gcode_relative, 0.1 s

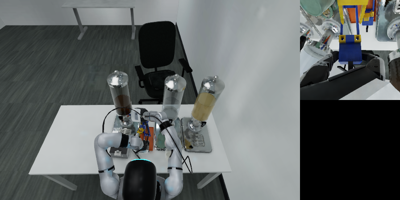R 442 26 242, 46 -32 -83, 24 94 -23, 45, tips 12 102 171, 8 169 178, -1 112 104, -22 117 102, -41 127 102. L 326 53 222, 94 26 -23, -20 -12 -97, 11, tips 13 118 160, 20 152 173, 17 112 102, 38 117 97, 57 126 94. Camera -128 -36 1108, 65 2 -76, 4 -100 0

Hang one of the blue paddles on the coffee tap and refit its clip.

T1 G91 G1 X2.3 Y12.7 Z16.4 A1.0 B-3.6 C3.4 S0.0
T2 G91 G1 X0.3 Y5.9 Z-2.1 A0.1 B-1.7 C0.4 S0.0
